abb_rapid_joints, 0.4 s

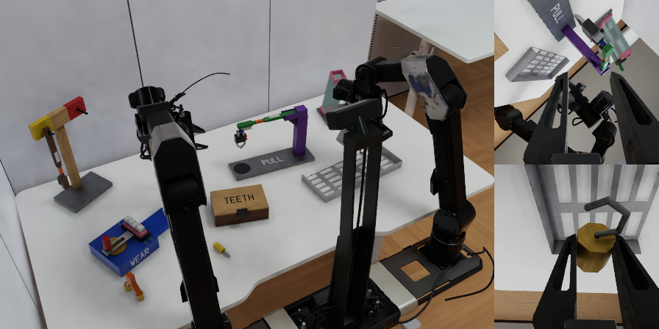R joints 13 108 -86 69 -12 -79, 279 -301 72, -1 -21 -98, 100 4 -2, 28. L joints -9 112 -104 45 -44 -82, 401 149 190, 30 -75 -60, 73 -23 65, 35. Camera -504 504 922, 68 -36 -65, -48 -88 -1
T_ROB_R: MoveAbsJ [12.7,108.4,-85.5,69.5,-12.4,-79.3], vmax, fine, tool0;
T_ROB_R: g_MoveTo 27.9;
T_ROB_L: MoveAbsJ [-8.6,111.6,-104.3,45.2,-43.8,-81.6], vmax, fine, tool0;
T_ROB_L: g_MoveTo 35.2;

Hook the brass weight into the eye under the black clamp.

T_ROB_R: MoveAbsJ [16.9,104.4,-96.8,79.0,-6.2,-72.8], vmax, fine, tool0;
T_ROB_R: g_MoveTo 15.1;
T_ROB_L: g_MoveTo 36.5;
